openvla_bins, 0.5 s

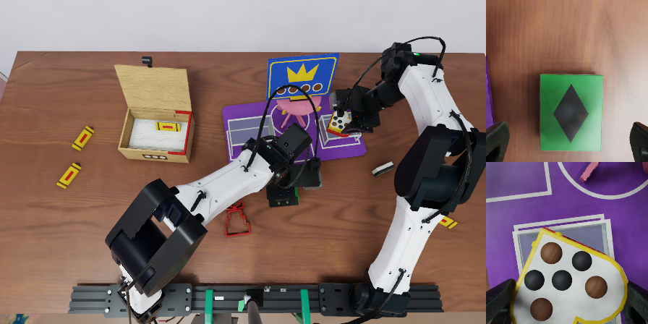R 283 -118 802, -38 28 88, 1 -95 30, 69. L 114 63 745, 35 31 88, 3 94 -35, 79. Camera 793, 1 -35 -94

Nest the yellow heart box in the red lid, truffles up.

128 128 128 127 124 130 75 128 128 128 128 128 128 214
